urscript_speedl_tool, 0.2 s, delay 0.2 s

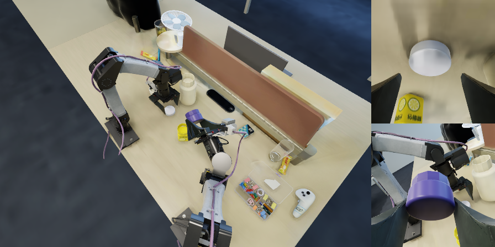R 30 587 359, -36 -29 88, 76 46 46, 59. L -95 834 595, -1 100 -1, 73 1 69, 87. Camera 877, -1 86 51, 100 1 0

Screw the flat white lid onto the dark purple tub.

speedl(in_tool([0.000, 0.000, 0.000, 0.00, 0.00, 0.00]), a=5) # right
rq_move(202) # right
speedl(in_tool([0.001, 0.000, 0.029, 0.00, 0.00, 0.00]), a=5) # left
rq_move(0) # left
